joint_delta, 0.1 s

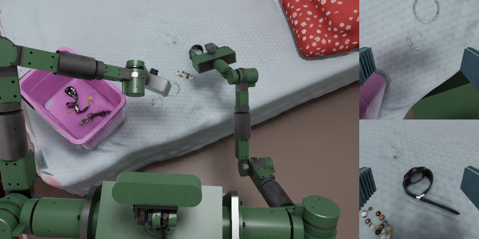R joints 134 -99 -94 -77 9 68 -14, 702 -114 130, 76 31 -57, 38 -92 -1, 85. L joints -37 88 36 -104 -110 47 -67, 480 73 190, 23 -10 -97, -35 -94 1, 86. Camera -42 -31 1237, 36 0 -93, 4 -100 2

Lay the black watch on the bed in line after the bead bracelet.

done
